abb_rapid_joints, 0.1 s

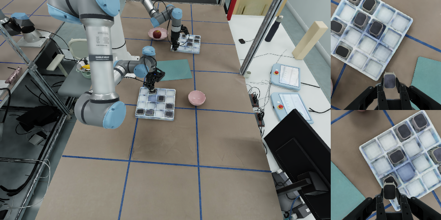R joints 19 -83 116 -80 103 107, 269 -265 53, 0 0 -100, -51 -86 0, 38. L joints -33 -118 -97 -96 -113 -90, 425 211 54, 0 0 -100, 42 -91 -1, 39. Camera 408 -1126 995, -2 57 -82, 100 6 2
T_ROB_R: MoveAbsJ [19.3,-83.4,116.2,-80.1,102.6,107.2], vmax, fine, tool0;
T_ROB_R: g_MoveTo 38.4;
T_ROB_L: MoveAbsJ [-33.1,-117.5,-97.1,-96.5,-112.7,-90.4], vmax, fine, tool0;
T_ROB_L: g_MoveTo 38.7;

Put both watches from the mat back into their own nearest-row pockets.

T_ROB_R: MoveAbsJ [14.9,-96.4,121.1,-71.1,99.6,85.1], vmax, fine, tool0;
T_ROB_R: g_MoveTo 0.0;
T_ROB_L: MoveAbsJ [-35.4,-111.2,-99.3,-100.2,-114.0,-61.3], vmax, fine, tool0;
T_ROB_L: g_MoveTo 0.3;
